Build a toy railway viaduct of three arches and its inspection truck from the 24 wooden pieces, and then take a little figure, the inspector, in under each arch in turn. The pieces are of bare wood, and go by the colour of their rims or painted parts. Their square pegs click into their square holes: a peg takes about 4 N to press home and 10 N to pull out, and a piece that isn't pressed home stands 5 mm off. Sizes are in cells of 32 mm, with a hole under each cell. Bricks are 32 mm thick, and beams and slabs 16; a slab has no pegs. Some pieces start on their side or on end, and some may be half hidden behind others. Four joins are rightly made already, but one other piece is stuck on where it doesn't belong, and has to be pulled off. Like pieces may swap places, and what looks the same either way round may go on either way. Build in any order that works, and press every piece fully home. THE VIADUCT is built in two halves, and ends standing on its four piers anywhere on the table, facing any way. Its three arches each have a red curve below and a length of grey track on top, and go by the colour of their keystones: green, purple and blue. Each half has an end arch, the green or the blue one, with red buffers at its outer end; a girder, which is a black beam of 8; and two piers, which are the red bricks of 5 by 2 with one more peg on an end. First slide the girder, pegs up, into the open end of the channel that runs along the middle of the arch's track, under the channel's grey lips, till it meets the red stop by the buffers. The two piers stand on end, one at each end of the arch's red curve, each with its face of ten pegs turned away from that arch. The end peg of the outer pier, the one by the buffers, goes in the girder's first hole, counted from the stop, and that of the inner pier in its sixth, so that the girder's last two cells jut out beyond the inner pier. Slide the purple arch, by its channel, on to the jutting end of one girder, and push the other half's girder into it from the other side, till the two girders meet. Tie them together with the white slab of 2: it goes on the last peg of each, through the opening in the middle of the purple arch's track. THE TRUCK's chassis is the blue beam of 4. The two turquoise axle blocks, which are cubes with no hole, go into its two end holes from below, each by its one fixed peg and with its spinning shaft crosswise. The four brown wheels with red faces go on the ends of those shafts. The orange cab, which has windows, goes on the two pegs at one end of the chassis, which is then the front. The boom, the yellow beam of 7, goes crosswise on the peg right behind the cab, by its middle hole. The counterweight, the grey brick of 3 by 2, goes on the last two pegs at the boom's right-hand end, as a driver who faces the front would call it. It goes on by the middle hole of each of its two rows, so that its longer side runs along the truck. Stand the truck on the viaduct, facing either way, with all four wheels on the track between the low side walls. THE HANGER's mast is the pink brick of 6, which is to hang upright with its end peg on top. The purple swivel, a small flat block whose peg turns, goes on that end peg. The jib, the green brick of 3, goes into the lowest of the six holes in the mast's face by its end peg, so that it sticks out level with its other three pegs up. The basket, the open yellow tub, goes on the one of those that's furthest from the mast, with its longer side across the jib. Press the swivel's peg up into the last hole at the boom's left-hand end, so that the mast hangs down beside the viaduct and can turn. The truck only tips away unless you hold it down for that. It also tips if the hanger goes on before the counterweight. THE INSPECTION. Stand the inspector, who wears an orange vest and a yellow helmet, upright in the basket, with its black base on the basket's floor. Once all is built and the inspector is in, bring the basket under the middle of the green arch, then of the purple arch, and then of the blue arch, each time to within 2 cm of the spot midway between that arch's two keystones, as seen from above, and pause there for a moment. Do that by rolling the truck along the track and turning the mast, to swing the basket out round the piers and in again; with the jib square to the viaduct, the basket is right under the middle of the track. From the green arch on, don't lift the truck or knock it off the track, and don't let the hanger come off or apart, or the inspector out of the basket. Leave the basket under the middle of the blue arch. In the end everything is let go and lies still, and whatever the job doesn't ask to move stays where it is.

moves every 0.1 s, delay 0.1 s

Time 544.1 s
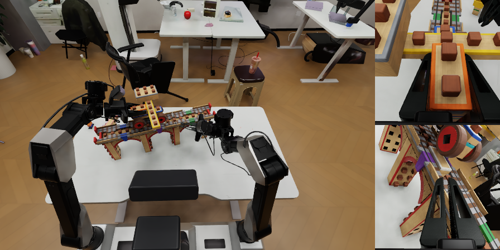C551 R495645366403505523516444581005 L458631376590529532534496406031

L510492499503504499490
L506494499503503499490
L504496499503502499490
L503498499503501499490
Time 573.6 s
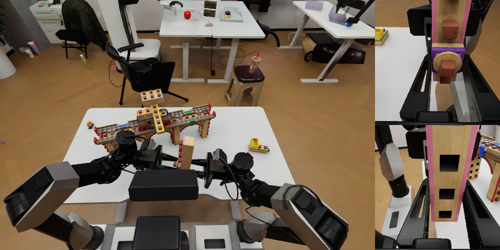C551 R500636314401494512512507599031 L497637315599506488488491401031

R502500500 L490499506500498500490
R498498497500499500490 L493499499
R496497497 L494500497500502500490
R496497498501498501490 L494500496
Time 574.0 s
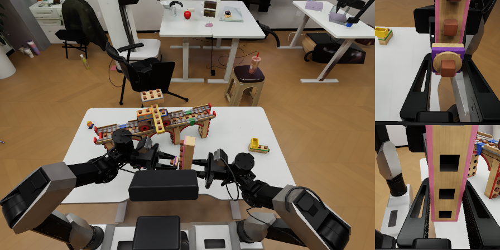C551 R501637314401495514514508599031 L494636316599505489490492401031

R497498499 L496502498
R498499500 L497502499
L498502499
L498501500
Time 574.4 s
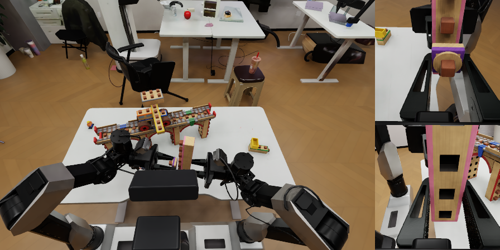C551 R500637314401495513513507599031 L493636315599505489489492401031

R499499499 L498502500
L498502500
hold
hold
hold
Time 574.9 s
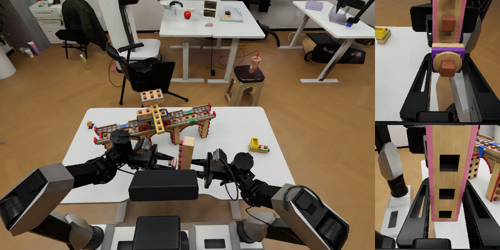C551 R500636314401495512512507599031 L493636315599506489489492401031

hold
L492500501
L485500503
R498495505496502502490 L482497509503493498490
R497490511492504503490 L482496514506487497490
R496485517489506505490 L487494515507485496490
